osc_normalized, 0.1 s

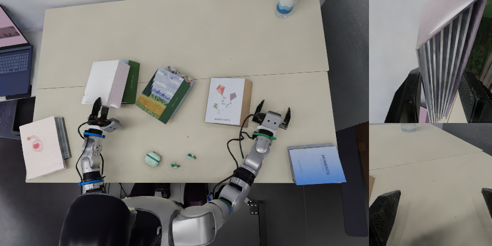R 349 -409 35, 89 -40 -21, -39 -92 5, 82. L 383 218 87, 99 -13 -8, -11 -17 -98, 32. Camera 134 -206 870, 19 14 -97, -1 -99 -15

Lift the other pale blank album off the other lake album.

[0.000, 0.000, 0.000, 0.000, 0.000, 0.000, -1.00, -0.061, 0.005, 0.014, -0.060, 0.000, 0.009, 1.00]
